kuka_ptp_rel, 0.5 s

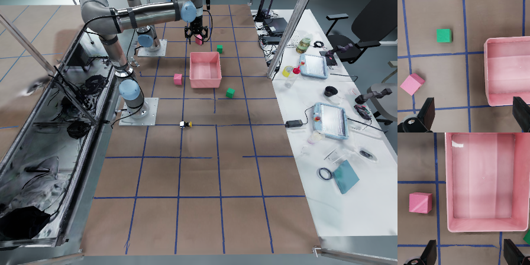R joints 112 -90 91 -91 -91 -69, 414 -69 337, 0 0 -100, 100 1 0, 78. L joints -89 -87 -87 -89 89 3, 499 247 406, 11 -2 -99, -3 -100 1, 87. Camera 429 -1117 1012, 0 49 -87, 100 0 0

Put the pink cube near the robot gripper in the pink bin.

R: PTP_REL {A1 -8.80, A2 -0.91, A3 -6.94, A4 7.73, A5 0.12, A6 -8.81}
R: GRIP(78.0)
